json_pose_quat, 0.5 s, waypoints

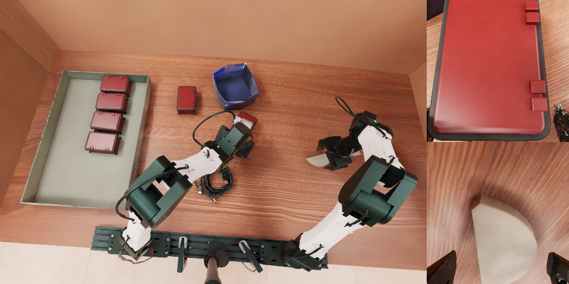R 342 -386 24, -6 17 -98, -94 -33 0, 70. L 399 -62 33, 57 -29 -76, -45 -89 0, 87. Camera 74 20 893, 33 1 -94, 7 -100 1
{"right": {"position": [0.342, -0.386, 0.024], "rotation": [0.052, -0.811, 0.578, 0.076], "gripper": 0.070}, "left": {"position": [0.399, -0.062, 0.033], "rotation": [0.081, 0.913, -0.219, 0.334], "gripper": 0.087}}

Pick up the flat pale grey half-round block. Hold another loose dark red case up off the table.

{"right": {"position": [0.335, -0.383, 0.017], "rotation": [0.052, -0.813, 0.573, 0.085]}, "left": {"position": [0.396, -0.059, 0.014], "rotation": [0.074, 0.919, -0.221, 0.318], "gripper": 0.088}}
